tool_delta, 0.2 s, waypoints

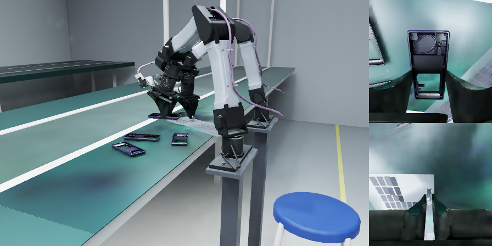R 28 333 1386, -7 99 8, 76 0 65, 9. L -73 280 1198, -36 93 9, 28 1 96, 54. Camera 348, 0 26 97, 100 0 0

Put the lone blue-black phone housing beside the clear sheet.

R487544490494505536491 L508573517498504502460
